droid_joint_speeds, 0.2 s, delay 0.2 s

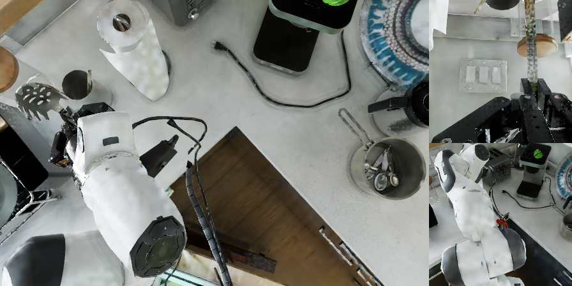R joints 27 -18 13 -120 46 144 -57, 441 451 401, 29 74 -61, -93 37 0, 10. Camera 444 176 953, 8 3 -100, 35 -94 0

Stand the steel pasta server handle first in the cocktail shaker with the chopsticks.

[0.31, 0.43, -0.03, 0.24, 1.04, 0.55, -0.94, 1.00]
